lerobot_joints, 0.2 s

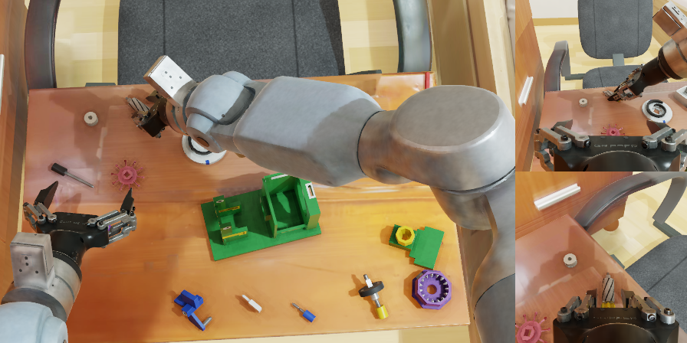R joints 2 89 -84 47 85 -14 5, 573 161 14, 38 47 -80, 77 -63 0, 34. L joints 88 -81 -31 -114 -6 30 6, 408 210 131, 79 -13 -60, -15 -99 2, 104. Camera 102 -2 1099, 31 -2 -95, -5 -100 0
{"right_j1.pos": 2.0, "right_j2.pos": 89.5, "right_j3.pos": -84.4, "right_j4.pos": 47.1, "right_j5.pos": 84.7, "right_j6.pos": -14.4, "right_j7.pos": 5.5, "right_grip.pos": 33, "left_j1.pos": 87.6, "left_j2.pos": -80.6, "left_j3.pos": -31.0, "left_j4.pos": -114.3, "left_j5.pos": -6.4, "left_j6.pos": 29.7, "left_j7.pos": 5.9, "left_grip.pos": 100}

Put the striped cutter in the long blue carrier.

{"right_j1.pos": 1.6, "right_j2.pos": 89.9, "right_j3.pos": -83.8, "right_j4.pos": 46.7, "right_j5.pos": 84.7, "right_j6.pos": -14.6, "right_j7.pos": 6.1, "right_grip.pos": 8, "left_j1.pos": 87.6, "left_j2.pos": -80.6, "left_j3.pos": -31.0, "left_j4.pos": -114.3, "left_j5.pos": -6.4, "left_j6.pos": 29.7, "left_j7.pos": 5.9, "left_grip.pos": 100}
